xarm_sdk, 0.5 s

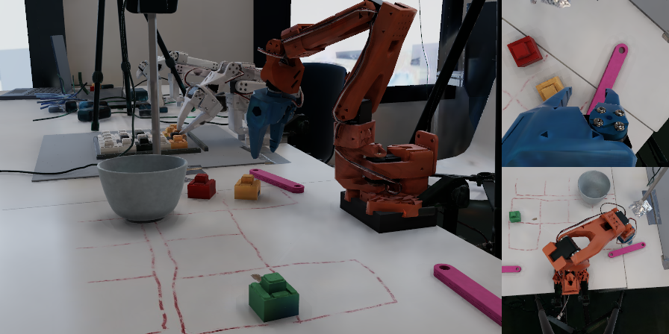R 89 -167 60, 14 -28 -95, -80 -60 6, 35. Camera 348 574 233, -30 -92 -25, -95 31 0
arm.set_servo_cartesian([88.6, -167.1, 60.2, 176.2, -18.0, -52.1])
arm.set_gripper_position(262)

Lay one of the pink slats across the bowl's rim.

arm.set_servo_cartesian([55.5, -185.6, 35.2, 180.0, -13.1, -77.7])
